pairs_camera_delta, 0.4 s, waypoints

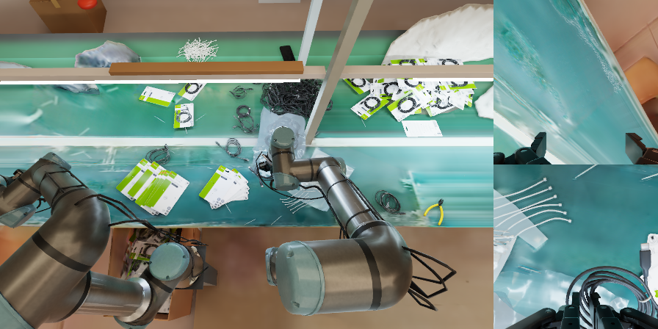R 114 24 1082, 0 35 94, -99 14 -6, 15. L -837 89 920, -40 14 91, -58 73 -37, 88. Camera 1089, -1 -46 -89

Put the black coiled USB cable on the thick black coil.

R: position x=-1 y=-15 z=-28 rotation rx=+0.1 ry=-0.1 rz=+0.0 grip=-15 | L: position x=+0 y=+0 z=+0
